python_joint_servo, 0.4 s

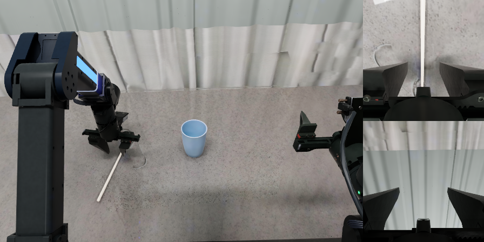R joints -1 1 0 0 1 0, 246 -263 296, 100 -3 -5, 3 100 1, 84. L joints -2 133 84 -37 0 11, 411 238 38, 2 1 -100, 24 97 1, 50. Camera -146 42 664, 74 -2 -68, -6 -100 -3
right.servo_j([-0.010, 0.017, -0.007, 0.008, 0.011, -0.002])
right.gripper.move(0.084)
left.servo_j([-0.034, 2.329, 1.468, -0.643, -0.003, 0.192])
left.gripper.move(0.050)

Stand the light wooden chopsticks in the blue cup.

left.servo_j([-0.037, 2.349, 1.482, -0.670, -0.001, 0.198])
